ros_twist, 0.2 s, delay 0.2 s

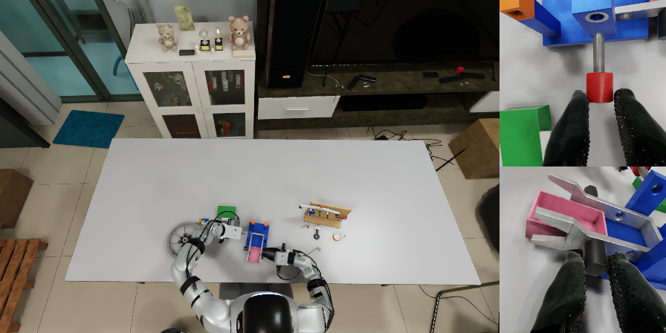R 245 -36 19, 29 90 -33, 92 -18 34, 17. L 324 100 57, 13 -52 -84, -95 17 -26, 18. Camera 28 42 1169, 49 -1 -87, -1 -100 0

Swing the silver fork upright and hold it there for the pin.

right_twist: {linear: {x: 0.031, y: -0.006, z: 0.097}, angular: {x: 0.00, y: 0.00, z: 0.00}}
right_gripper: {position: 0.014}
left_twist: {linear: {x: 0.000, y: 0.000, z: 0.000}, angular: {x: 0.00, y: 0.00, z: 0.00}}
left_gripper: {position: 0.000}
